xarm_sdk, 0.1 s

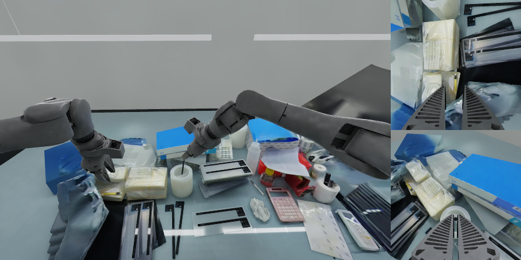R 444 76 233, 40 46 -79, 76 -65 0, 7. L 349 377 216, 26 8 -96, -96 -6 -27, 40. Base. Camera -115 26 699, 87 0 -50, 0 -100 0
right.set_servo_cartesian([443.6, 76.4, 233.3, 180.0, -37.5, 49.6])
right.set_gripper_position(52)
left.set_servo_cartesian([349.2, 376.7, 216.1, -164.6, 3.3, -85.6])
left.set_gripper_position(282)
base.move(0.0, 0.0, 0.0)

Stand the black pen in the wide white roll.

right.set_servo_cartesian([444.5, 77.9, 204.9, 180.0, -37.5, 49.5])
right.set_gripper_position(0)
left.set_servo_cartesian([349.1, 376.5, 216.3, -164.5, 3.3, -85.6])
left.set_gripper_position(283)
